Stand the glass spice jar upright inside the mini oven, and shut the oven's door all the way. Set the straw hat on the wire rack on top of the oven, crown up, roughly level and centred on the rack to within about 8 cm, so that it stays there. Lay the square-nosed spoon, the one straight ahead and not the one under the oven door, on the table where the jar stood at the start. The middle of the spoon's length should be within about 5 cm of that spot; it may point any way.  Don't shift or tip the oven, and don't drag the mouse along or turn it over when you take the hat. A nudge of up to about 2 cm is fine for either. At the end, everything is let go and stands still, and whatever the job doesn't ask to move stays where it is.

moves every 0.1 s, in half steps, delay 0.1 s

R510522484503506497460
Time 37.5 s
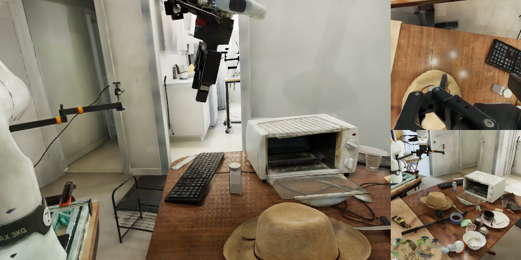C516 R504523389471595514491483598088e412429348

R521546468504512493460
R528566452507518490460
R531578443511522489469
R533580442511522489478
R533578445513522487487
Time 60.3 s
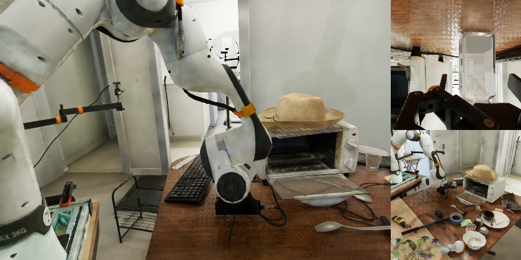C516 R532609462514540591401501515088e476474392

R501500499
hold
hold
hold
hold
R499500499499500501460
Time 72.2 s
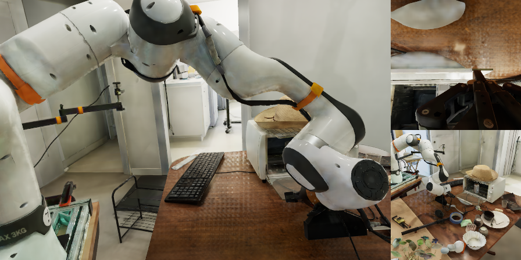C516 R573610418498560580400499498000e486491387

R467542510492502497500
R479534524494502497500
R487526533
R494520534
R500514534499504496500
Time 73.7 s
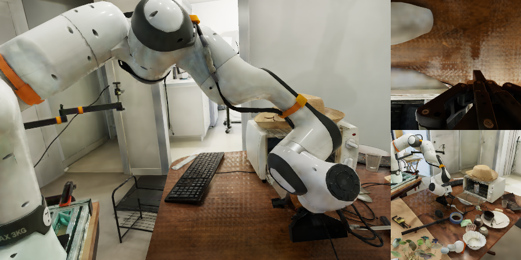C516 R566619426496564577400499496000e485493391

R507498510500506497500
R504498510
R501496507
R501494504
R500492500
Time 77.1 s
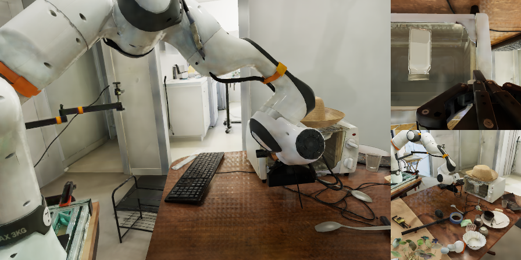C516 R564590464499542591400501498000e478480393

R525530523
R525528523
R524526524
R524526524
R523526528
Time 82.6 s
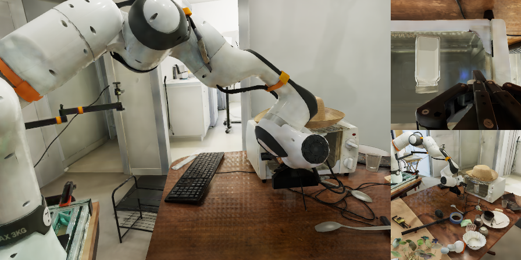C516 R569595469499543590400499499000e481488394

R503496514
R503496514
R503496514
R503496514
R501494484
R503492455499500499500
R504490425496504501540
R507486397493508504540
R507480377489520511540
R502472368486530520539
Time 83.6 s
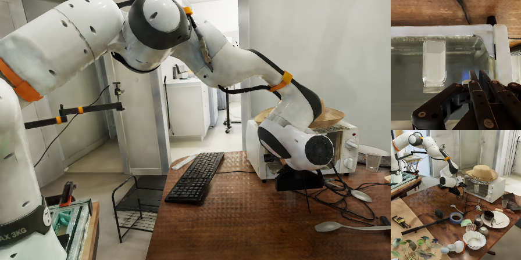C516 R573596461502545589400498503020e481487393

R497464373482538524530
R493458377480542525521
R489458384479544527513
R486462387479546530500
R483470392479546530500
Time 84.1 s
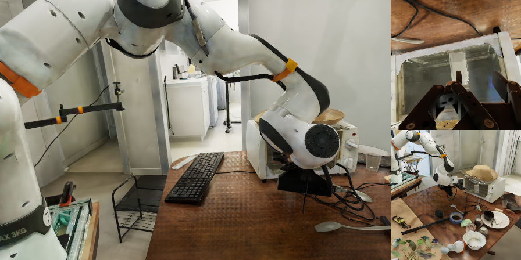C516 R579592445516554583404487526050e479479391

R482476397477546531500
R483482401477546531500
R485486405476546530500e465440490
R487490408476546530500e467448493
R489494412477546531500
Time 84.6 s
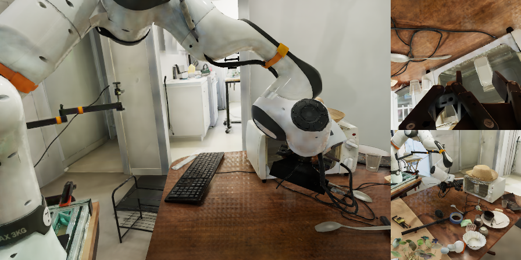C516 R583590433528567569420477555050e474471392

R490496417477544531500
R492500418477544531500
R494502418476546530500
R502504419476546530500
R506506421476546530500
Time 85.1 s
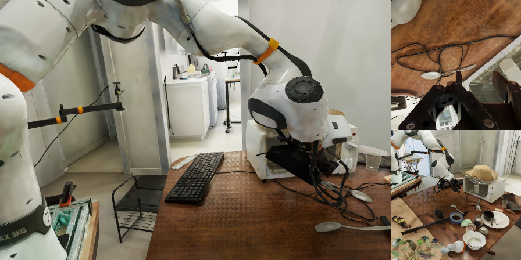C516 R587589422532581549447473580050e471470394

R510512419476546530500
R514516418473546530500
R518522417472548528500
R520522418472548528500
R518524419473546530500
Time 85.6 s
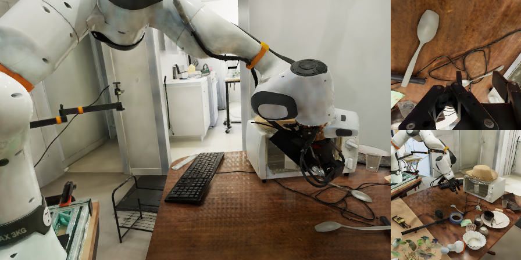C516 R590590415530590531474477594050e470473398

R517522418473546532500
R517520415476544532500
R511516424480534525500
R509514426482530524500
R506512429483528523500
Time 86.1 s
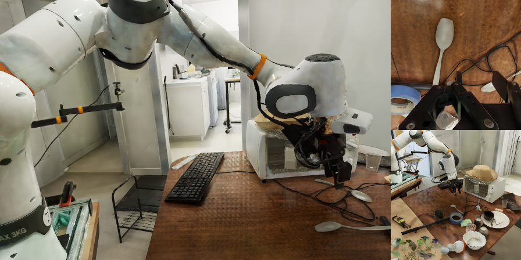C516 R595592408521597512502487599050e472483402

R504508431484526521500
R506506429486524520500
R502504434489518517500
R502502431489518517500
R502500431489520517500
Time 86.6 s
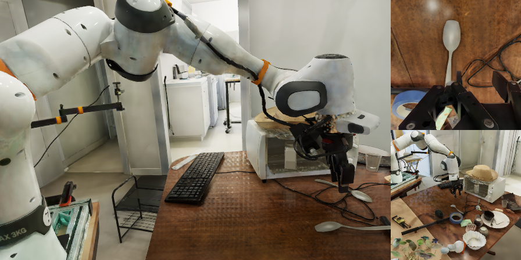C516 R597594406515599505515493599050e475489402

R502498431487520518500
R500496435490516516500
R499496439491512514500
R494494441493508510500
R493492442493506510500
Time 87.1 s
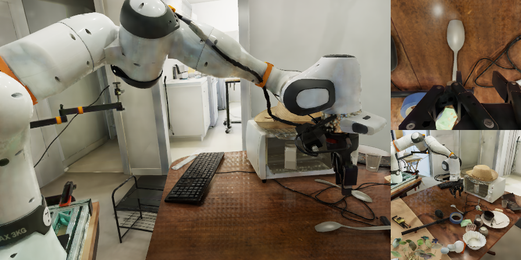C516 R598595404512599501521497598050e477492401

R492492443494506508500e511486480
R490490445496506510500e511486480
R490490453497506508500
R492490472501504507500
R493488490
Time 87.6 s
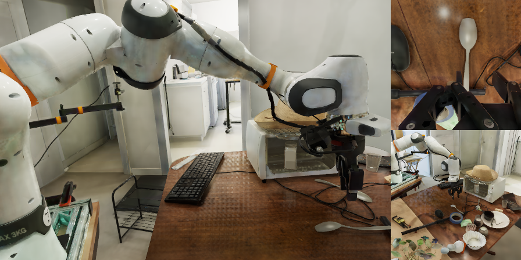C516 R598595396508600497524501597050e478492399

R493490504
R493494510
R493500510
R493504507
R494506503
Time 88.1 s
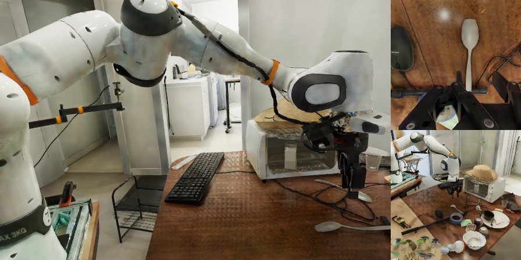C516 R598593397507600498524500597050e479491398

R496504499
R497502497
R499500496
R499500496
hold
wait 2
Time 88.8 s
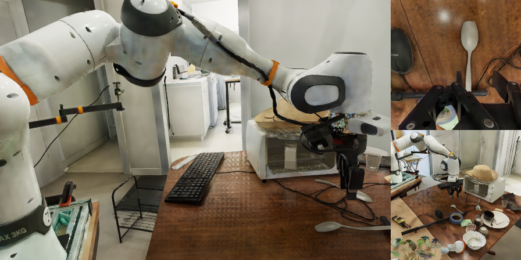C516 R597594397507600498525500597050e479491398

hold
hold
hold
hold
hold
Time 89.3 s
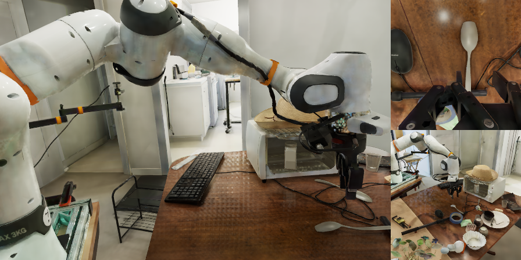C516 R597594397507600499525500597050e478491399

R507530499499498499486
R513560499499498499486
R517588500499498499488
R524604499
R527588499
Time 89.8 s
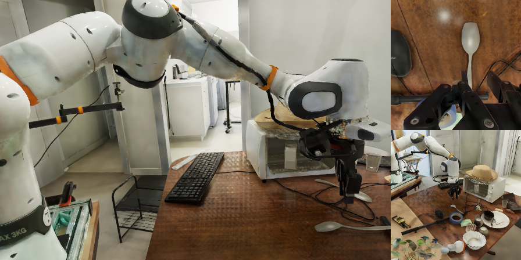C516 R596599397507600498524501597036e479493399

R533580501
R534570506
R533564510
R530560510
R527548510
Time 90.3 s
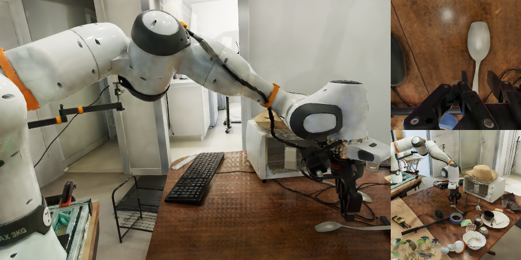C516 R598612396507600496523503597036e482501397

R527544510
R524540510
R523540511506500497500
R521542510506500497500
R520542509
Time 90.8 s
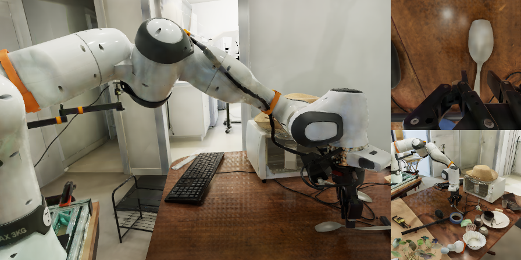C516 R598615396508600496523503597036e483504397

R520540509
R520536509
R520530509
R518526510
R518524510
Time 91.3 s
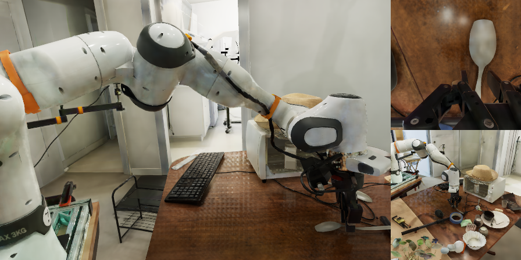C516 R598618396508600495523503597036e483507396

R518522510
R517520509
R516512513
R513502516501498499464
R508494517501498499464
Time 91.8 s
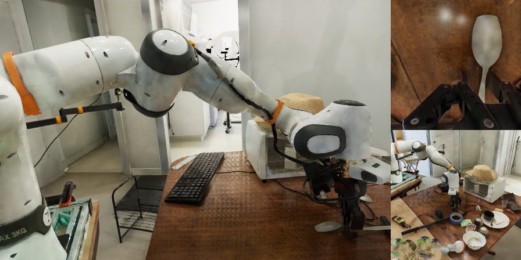C516 R600622395508600497524501597035e485510394

R503492511500500500466
R499492504500500500476
R494496497499500501485
R494498494499500501489
R494498494499500501489
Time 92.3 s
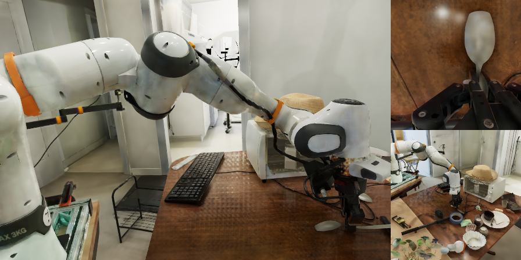C516 R601621397509600498523500597010e485511394

R494498494499500501489
R494498494
R494498494
R494498494
R494498497
R494498497
R494498500
R494498500
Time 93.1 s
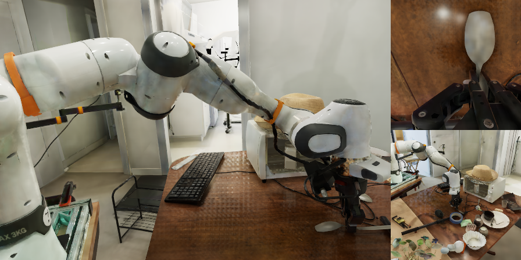C516 R601621397509600498524500597010e485511394

R496498501
R496496501
R497496503
R499496501
hold
hold
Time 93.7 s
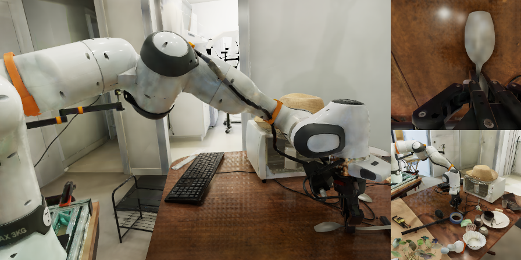C516 R601622397509600497524501597010e485510394

hold
hold
R487458513
R475418523501502501490
R450414538501506501490
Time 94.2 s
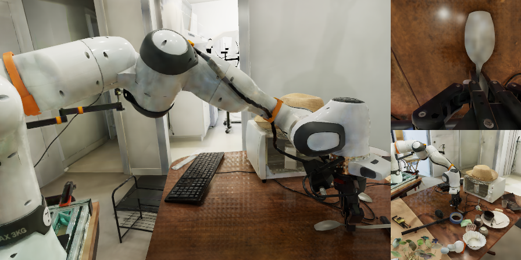C516 R600618397509600497524500597010e483507396

R431426549501510504490
R414458552503514506490
R405484549501518507490
R405498547500520506490
R412502545500520503490
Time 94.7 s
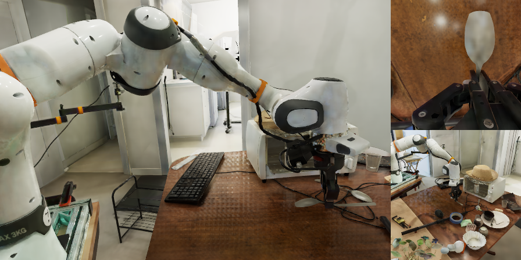C516 R589609407506600499528500596010e475496404

R418500545501520501490e446452534
R425496547501522499490e448452530
R428494549503522497490
R428494552503522497490
R428494555503520497490
